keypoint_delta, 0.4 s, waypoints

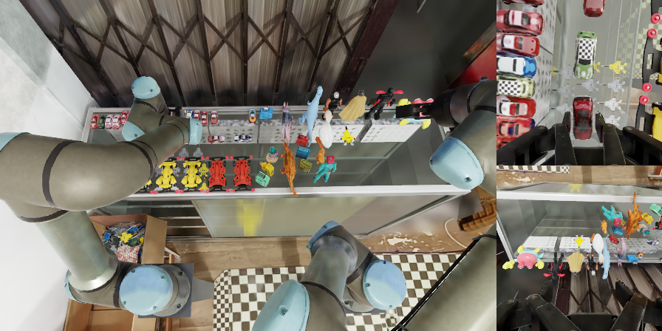R 415 596 400, -1 88 48, -100 1 -3, 87. L -297 1011 557, 0 100 0, 10 0 -100, 38. Camera 1033, 1 92 40, 100 -1 0

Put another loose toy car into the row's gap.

L500506500499500512501500488
